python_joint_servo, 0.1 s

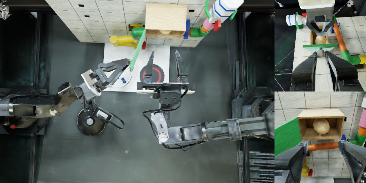R joints 8 11 5 -86 99 108, 155 -68 339, 100 -1 -1, -1 -100 -1, 55. L joints 3 -17 40 -54 -36 139, 130 40 345, 50 -87 0, 0 0 -100, 14. Camera -2 0 949, 9 1 -100, 1 -100 -1
right.servo_j([0.140, 0.192, 0.093, -1.508, 1.723, 1.890])
right.gripper.move(0.055)
left.servo_j([0.047, -0.292, 0.699, -0.942, -0.626, 2.418])
left.gripper.move(0.014)

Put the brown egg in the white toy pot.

right.servo_j([0.105, 0.181, 0.095, -1.518, 1.695, 1.884])
right.gripper.move(0.056)
left.servo_j([0.066, -0.303, 0.710, -0.944, -0.633, 2.409])
left.gripper.move(0.007)
